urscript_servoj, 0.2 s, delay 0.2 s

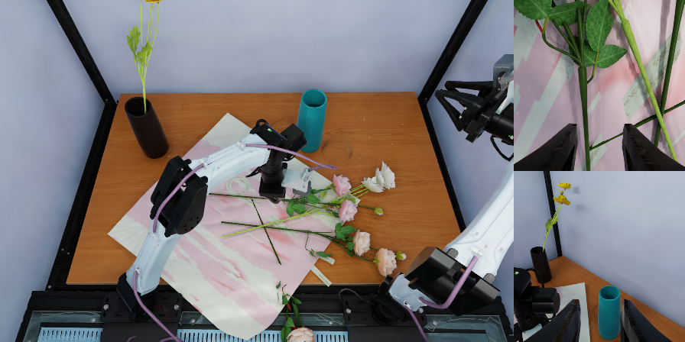R joints -42 79 105 -66 -82 -38, 291 -336 494, 73 68 -9, 68 -73 -1, 26. L joints -47 129 113 -70 7 51, 296 -39 83, -6 -12 -99, -99 14 4, 30. Camera -173 -5 959, 53 2 -85, 2 -100 -2
servoj([-0.7282, 1.3734, 1.8387, -1.1448, -1.4346, -0.6697]) # right
rq_move(181) # right
servoj([-0.8256, 2.2595, 1.9658, -1.2260, 0.1192, 0.8868]) # left
rq_move(169) # left

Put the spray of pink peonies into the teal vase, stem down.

servoj([-0.8293, 2.3125, 1.8706, -1.0404, 0.1169, 0.8833]) # left
rq_move(168) # left
